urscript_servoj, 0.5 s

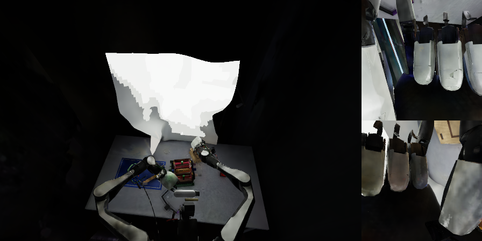R joints -21 -85 90 -77 -20 -14, 597 -170 78, -1 0 -100, -93 -37 1, 40, tips 43 105 70, 46 38 77, 26 76 6, 41 75 -7, 54 72 -21. L joints 13 -63 69 124 -76 0, 328 92 113, -28 31 -91, -53 -84 -12, 24, tips 45 -96 67, 45 -45 69, 25 -71 7, 30 -78 -18, 50 -69 -22. Camera -42 23 1209, 64 -3 -77, -3 -100 1
servoj([-0.3611, -1.4755, 1.5705, -1.3420, -0.3569, -0.2508]) # right
rq_move(148) # right
set_thumb([0.043, 0.105, 0.070]) # right
set_index([0.046, 0.038, 0.077]) # right
set_middle([0.026, 0.076, 0.006]) # right
set_ring([0.041, 0.075, -0.007]) # right
set_little([0.054, 0.072, -0.021]) # right
servoj([0.2303, -1.1073, 1.1970, 2.1580, -1.3306, 0.0022]) # left
rq_move(189) # left
set_thumb([0.045, -0.096, 0.067]) # left
set_index([0.045, -0.045, 0.069]) # left
set_middle([0.025, -0.071, 0.007]) # left
set_ring([0.030, -0.078, -0.018]) # left
set_little([0.050, -0.069, -0.022]) # left

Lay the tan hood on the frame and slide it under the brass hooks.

servoj([-0.3606, -1.4739, 1.5705, -1.3420, -0.3576, -0.2508]) # right
rq_move(156) # right
set_thumb([0.043, 0.105, 0.071]) # right
servoj([0.3742, -1.1453, 1.2987, 2.1440, -1.4940, 0.1493]) # left
rq_move(174) # left
set_index([0.045, -0.046, 0.069]) # left
